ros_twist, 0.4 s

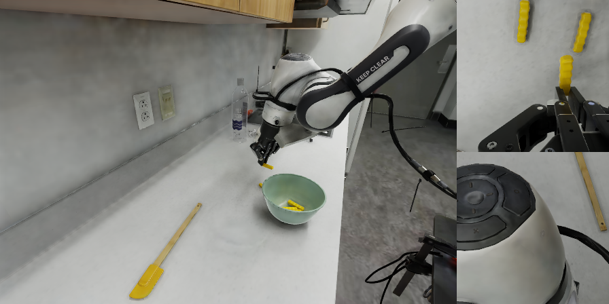R 688 -39 78, 23 -7 -97, 29 96 0, 10. Camera 362 540 456, 56 -68 -47, -77 -64 1

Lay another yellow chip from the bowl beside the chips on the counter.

twist: {linear: {x: -0.007, y: 0.004, z: -0.046}, angular: {x: 0.00, y: 0.00, z: -0.14}}
gripper: {position: 0.000}
